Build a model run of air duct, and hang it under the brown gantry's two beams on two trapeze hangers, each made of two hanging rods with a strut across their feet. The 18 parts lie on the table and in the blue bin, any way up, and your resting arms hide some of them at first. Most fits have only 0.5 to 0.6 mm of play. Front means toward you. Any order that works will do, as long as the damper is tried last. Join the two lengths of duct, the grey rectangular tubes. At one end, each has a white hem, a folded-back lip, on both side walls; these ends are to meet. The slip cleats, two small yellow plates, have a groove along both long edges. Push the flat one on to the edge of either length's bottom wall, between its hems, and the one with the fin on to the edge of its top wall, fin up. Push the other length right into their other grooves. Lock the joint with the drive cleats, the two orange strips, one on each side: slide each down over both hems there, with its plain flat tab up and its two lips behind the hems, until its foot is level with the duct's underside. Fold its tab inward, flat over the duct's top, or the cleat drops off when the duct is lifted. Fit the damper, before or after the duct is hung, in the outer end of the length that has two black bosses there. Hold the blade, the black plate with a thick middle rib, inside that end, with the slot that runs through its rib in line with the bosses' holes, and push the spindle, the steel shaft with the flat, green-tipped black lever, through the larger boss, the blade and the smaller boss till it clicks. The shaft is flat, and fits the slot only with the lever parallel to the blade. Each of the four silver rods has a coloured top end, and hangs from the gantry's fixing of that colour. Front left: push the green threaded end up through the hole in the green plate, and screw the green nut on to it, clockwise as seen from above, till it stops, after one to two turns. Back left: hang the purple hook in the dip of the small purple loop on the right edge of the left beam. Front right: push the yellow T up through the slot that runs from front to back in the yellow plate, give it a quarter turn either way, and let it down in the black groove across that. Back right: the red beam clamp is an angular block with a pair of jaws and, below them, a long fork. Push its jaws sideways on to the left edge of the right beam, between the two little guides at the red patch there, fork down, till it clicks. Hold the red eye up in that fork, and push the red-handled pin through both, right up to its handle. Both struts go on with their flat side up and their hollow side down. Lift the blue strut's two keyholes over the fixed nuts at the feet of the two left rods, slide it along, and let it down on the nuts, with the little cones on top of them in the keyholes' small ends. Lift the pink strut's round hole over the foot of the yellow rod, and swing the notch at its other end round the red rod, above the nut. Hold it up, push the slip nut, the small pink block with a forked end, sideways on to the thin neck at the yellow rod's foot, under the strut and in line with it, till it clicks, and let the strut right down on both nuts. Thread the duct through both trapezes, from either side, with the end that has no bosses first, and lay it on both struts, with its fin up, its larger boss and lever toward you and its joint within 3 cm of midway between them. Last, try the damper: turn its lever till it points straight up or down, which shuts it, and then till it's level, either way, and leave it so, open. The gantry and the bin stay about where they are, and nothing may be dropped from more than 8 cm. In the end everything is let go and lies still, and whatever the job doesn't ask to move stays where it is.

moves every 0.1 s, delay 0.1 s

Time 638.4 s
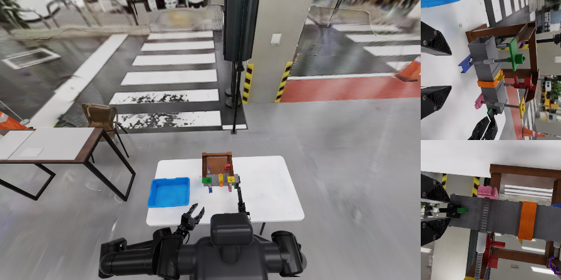C549 R546809390497500600488401499021e598772277 L477796353545534583588500452044e385726270

R500500505
R500501507
R500500506
R500500503499500500479
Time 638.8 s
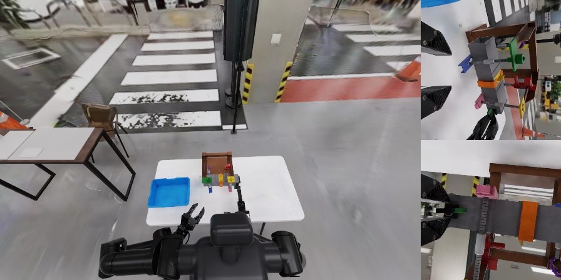C549 R546809393497500600488401499021e597772279 L477796353545534583588500452044e385726270

R499501501499500500479
R499499500500500500486
R500500500500500500494
R500500500500500500493
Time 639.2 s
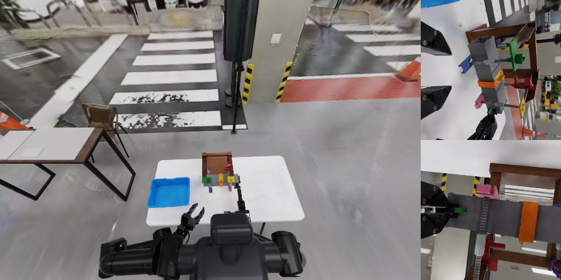C549 R546809393498500600487401500007e597772279 L477796353545534583588500452044e385726270

R499500500500500500493
hold
R500500500
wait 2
R500501500500500504493
R500501500500500507493
R500500500499500513493
R500500499499500517493
R501500499500501518493
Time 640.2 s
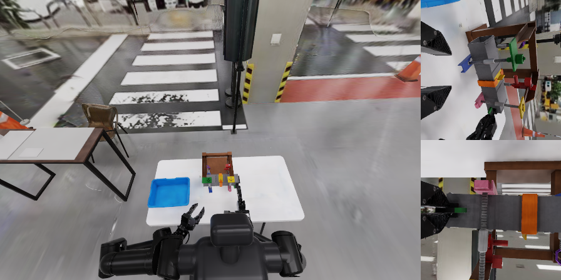C549 R546809393497501600504400501007e597772277 L477796353545534583588500452044e385726270

R502501499500501518493
R501501500500500518493
R502500500500500518493
R501500500499501518493
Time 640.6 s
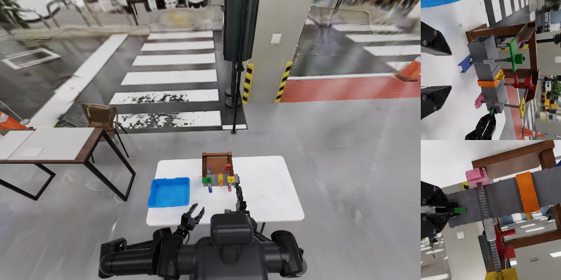C549 R546809393497500600530405501007e597772273 L477796353545534583588500452044e385726270

R501500499499501518493
R500500499500500519493
R501501499500500518493
R502501500500501518493
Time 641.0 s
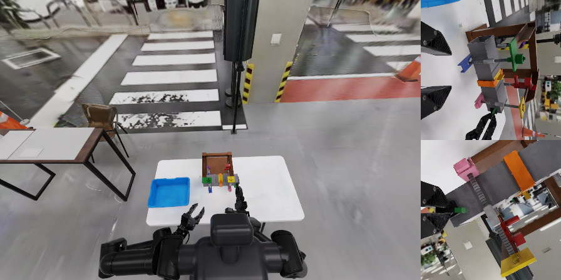C549 R545809393497501600554416502007e597772270 L477796353545534583588500452044e385726270

R502501500500501518493
R501501500500501518493
R502501500500501518493
R501501499500500518493
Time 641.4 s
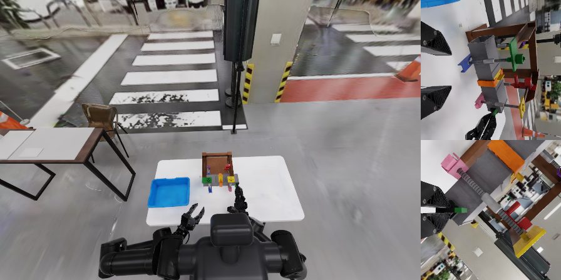C549 R545809393497501600573431502007e596772269 L477796353545534583588500452044e385726270

R502501499500500517493
R501501500499501517493
R501501500499501518493
R500501500500500518493
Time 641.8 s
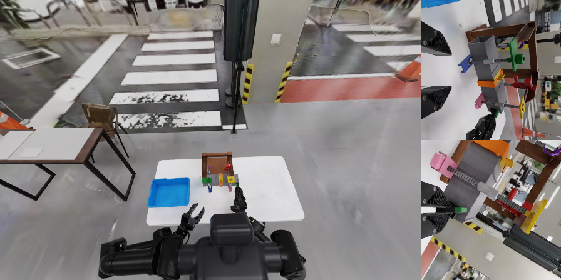C549 R545810393497501600588452503007e595773267 L477796353545534583588500452044e385726270

R501501500500501518493
R501501500500501518493
R501501499500500518493
R501501499500500517493
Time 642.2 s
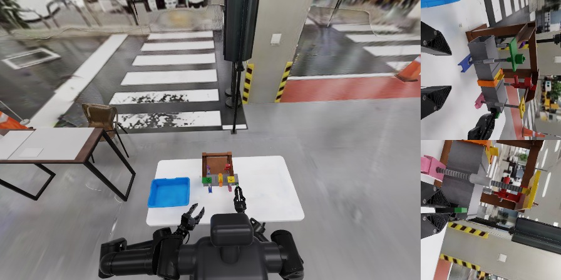C549 R545810393497501600598481503007e591774266 L477796353545534583588500452044e385726270

R501501500500501517494
R500500500500501514494
R501500500500501510494
R501500499500500505493e504499503
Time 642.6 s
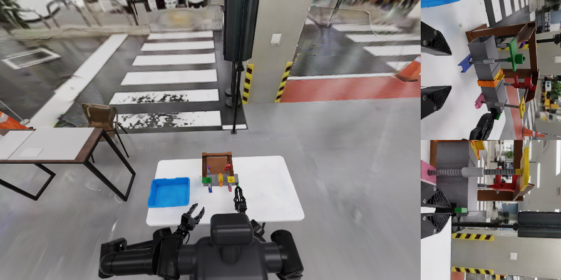C549 R545810393498501600600499502007e589775266 L477796353545534583588500452044e385726270

Re506499504
hold
hold
hold
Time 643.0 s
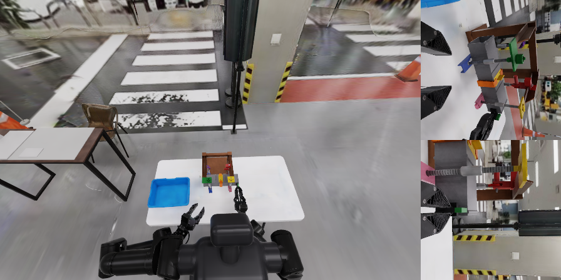C549 R545810393497501600600502503007e590774267 L477796353545534583588500452044e385726270

hold
R501500500500500496493
R501500500500500492493
R500499501500500486493
R500499500500500482493
R500499500500500481493
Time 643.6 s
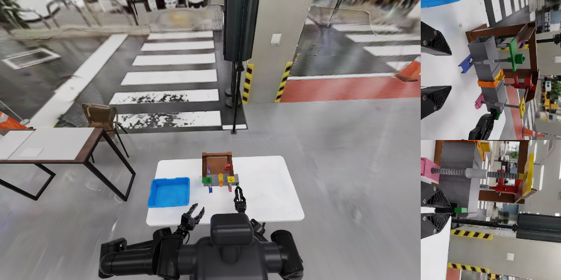C549 R545810393498501600599487502007e592774267 L477796353545534583588500452044e385726270

R500499500500500481493
R500499500500499481493
R500499500500499481493
R500499500500500482493
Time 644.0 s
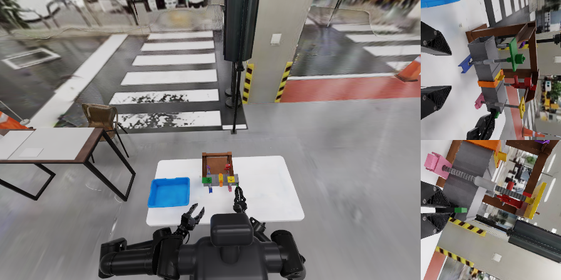C549 R545810393498501600591460503007e595773268 L477796353545534583588500452044e385726270

R500499500501500482493
R500499500501500481493
R500499500500500481493
R499498500500500481493
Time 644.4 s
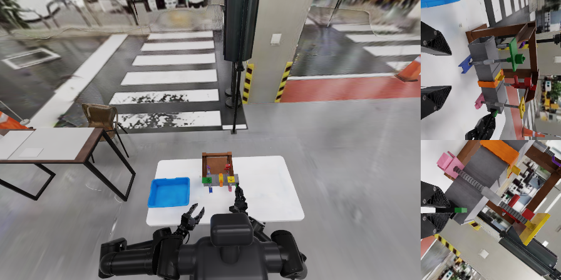C549 R546810393498501600577436502007e597772269 L477796353545534583588500452044e385726270

R500498500500499481493
R499499500500499481493
R500499500500500481493
R499499500500500482493
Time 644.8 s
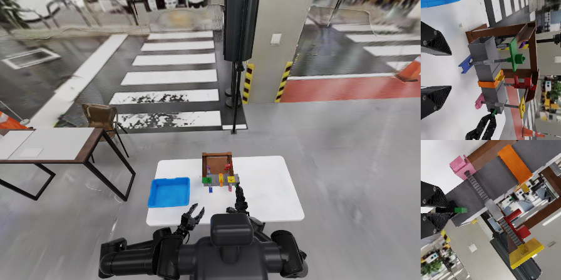C549 R546810393498501600556417502007e598772271 L477796353545534583588500452044e385726270

R499498500500500481493
R499498500500500481493
R499499499500499482493
R499499500500499481493
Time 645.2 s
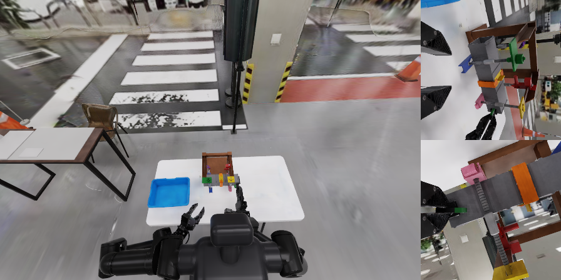C549 R546809393498501600528404501007e598772274 L477796353545534583588500452044e385726270

R499499500500500481493
R499499500500500485493
R499500500500500489494
R499500500500500494493
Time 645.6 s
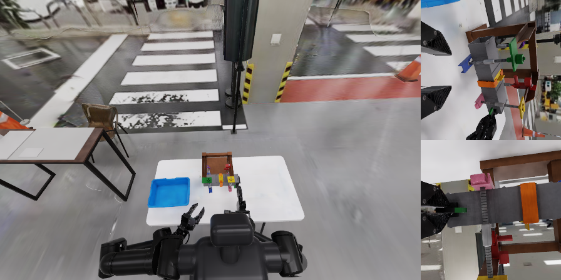C549 R546809393498501600506400501007e598771277 L477796353545534583588500452044e385726270

hold
hold
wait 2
R500500500500500500514
R500500500500500500512
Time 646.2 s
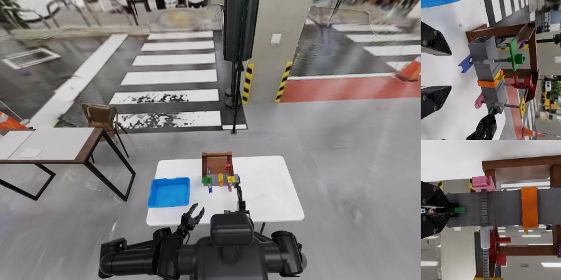C549 R546809393498501600504400501008e598771278 L477796353545534583588500452044e385726270

R500500500500500500510
hold
hold
hold
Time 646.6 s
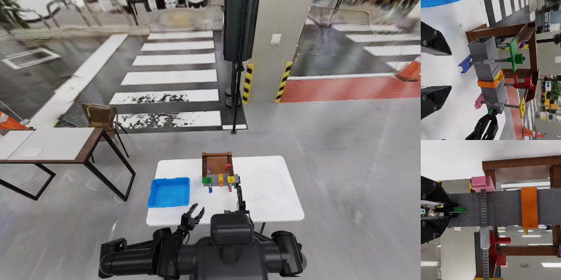C549 R546809393498501600504400501018e599771277 L477796353545534583588500452044e385726270

hold
R500500496
R500500493
R500500484
R500499478
R500501469
R500500468
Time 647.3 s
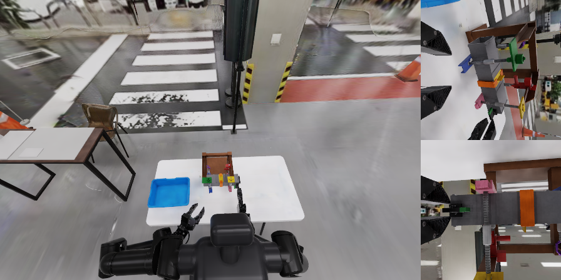C549 R546808385498500600504400500018e600771273 L477796353545534583588500452044e385726270

R500501476
R500500481
R501499482
R500500482
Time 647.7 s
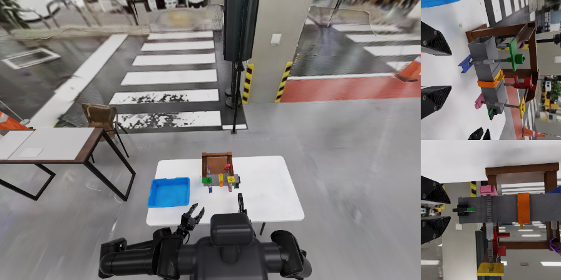C549 R546809377498501600504400501018e602770268 L477796353545534583588500452044e385726270

R500500486
R500499489
R500499492
R500499492
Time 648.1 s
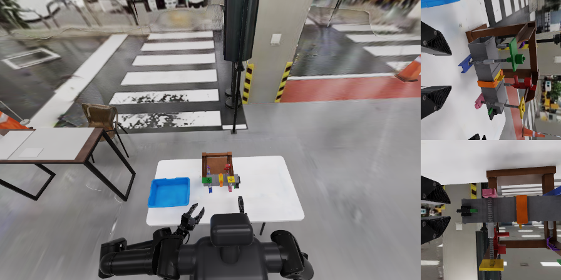C549 R546809372498501600504400501018e602770265 L477796353545534583588500452044e385726270

R500499492
R500500492
R500499492
R501499494
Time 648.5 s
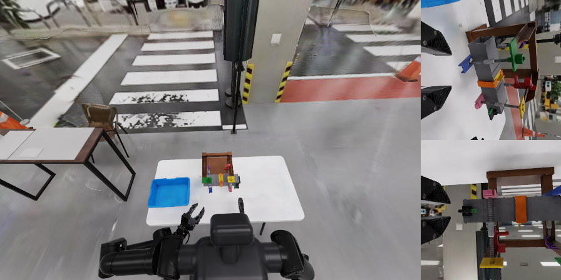C549 R546809369498501600504400501018e603769263 L477796353545534583588500452044e385726270

R500499497
hold
hold
hold
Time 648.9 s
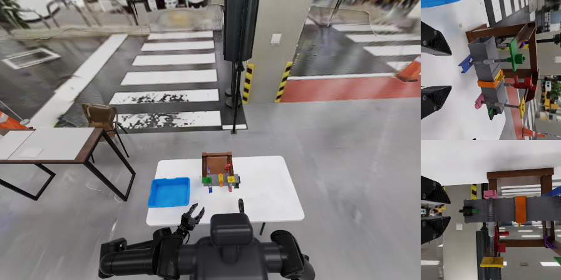C549 R546809368498501600504400501018e603769263 L477796353545534583588500452044e385726270

hold
hold
hold
hold
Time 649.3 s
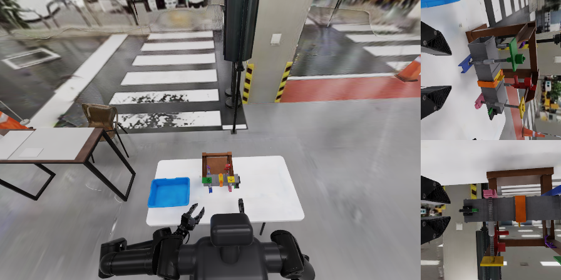C549 R546809368498501600504400501018e603769263 L477796353545534583588500452044e385726270

hold
hold
hold
hold
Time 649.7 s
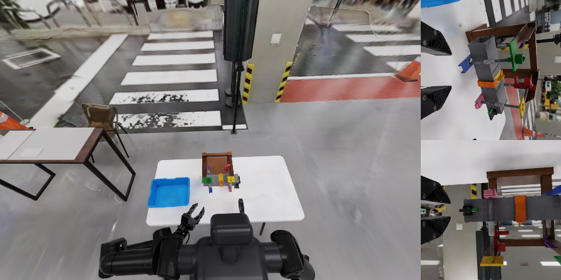C549 R546809368498501600504400501018e603769263 L477796353545534583588500452044e385726270

hold
hold
